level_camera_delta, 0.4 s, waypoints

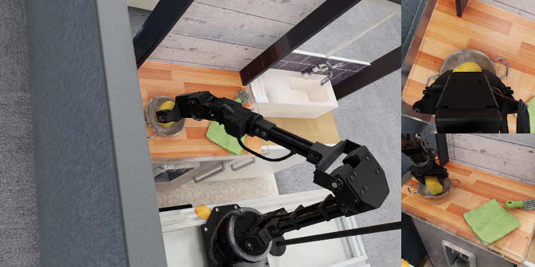R 303 649 361, -19 93 32, 85 -1 53, 47. Camera 700, 46 79 40, 86 -51 0

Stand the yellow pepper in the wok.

R500505500499500499509
